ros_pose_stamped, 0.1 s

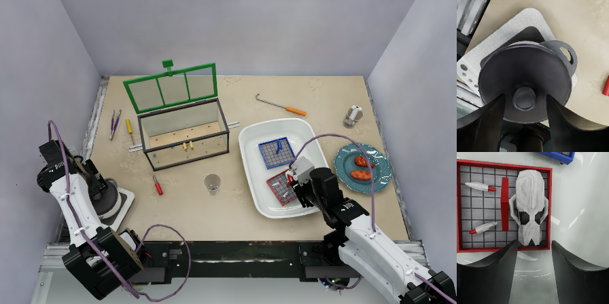R 203 -233 53, 68 22 -69, 49 -84 22, 41. L 165 427 123, 29 21 -93, 59 -81 0, 48. Camera -150 22 976, 47 0 -88, -1 -100 0
right_pose: {position: {x: 0.2029, y: -0.2335, z: 0.0533}, orientation: {x: -0.877, y: -0.281, z: -0.391, w: 0.001}}
right_gripper: {position: 0.0411}
left_pose: {position: {x: 0.1651, y: 0.4267, z: 0.1232}, orientation: {x: -0.934, y: -0.305, z: -0.175, w: 0.058}}
left_gripper: {position: 0.0480}

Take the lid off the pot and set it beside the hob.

right_pose: {position: {x: 0.2060, y: -0.2282, z: 0.0567}, orientation: {x: -0.869, y: -0.284, z: -0.404, w: 0.011}}
right_gripper: {position: 0.0422}
left_pose: {position: {x: 0.1630, y: 0.4259, z: 0.1211}, orientation: {x: -0.935, y: -0.305, z: -0.172, w: 0.057}}
left_gripper: {position: 0.0488}
